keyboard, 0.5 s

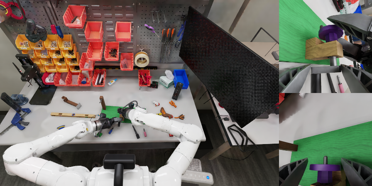R -103 979 578, -43 72 54, 84 54 -4, 57. L -120 988 509, 80 41 44, 49 -87 -7, 50. Camera 1046, 3 78 62, 100 -3 0

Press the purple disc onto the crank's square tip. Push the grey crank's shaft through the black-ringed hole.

R> x1 L> s4 l1 x4
